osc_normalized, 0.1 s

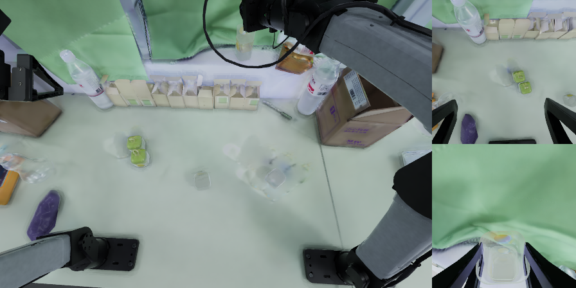R 553 -55 292, 86 33 -38, 36 -93 1, 45. L 270 350 303, 47 -2 -88, -1 -100 2, 98. Camera 51 1 548, 45 4 -89, 5 -100 -2

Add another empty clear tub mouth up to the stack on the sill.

[0.001, 0.003, -0.007, -0.003, 0.002, -0.004, 0.29, 0.000, 0.000, 0.000, 0.000, 0.000, 0.000, -1.00]
